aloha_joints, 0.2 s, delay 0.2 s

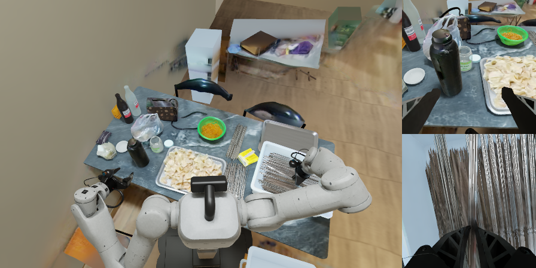R joints -91 46 45 -111 58 6 42, 235 -476 169, 4 7 -100, 83 -56 0, 11. L joints 132 -65 -165 -129 -17 50 -79, 256 404 275, 75 -31 -58, -36 -93 3, 82. Camera -190 25 1287, 55 -1 -84, -3 -100 -1
[2.306, -1.133, -2.888, -2.247, -0.305, 0.867, -1.382, 1.00, -1.584, 0.801, 0.785, -1.931, 1.021, 0.097, 0.733, 0.14]

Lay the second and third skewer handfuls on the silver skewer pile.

[2.306, -1.133, -2.888, -2.247, -0.305, 0.867, -1.382, 1.00, -1.629, 0.833, 0.880, -1.965, 1.200, 0.166, 0.660, 0.00]
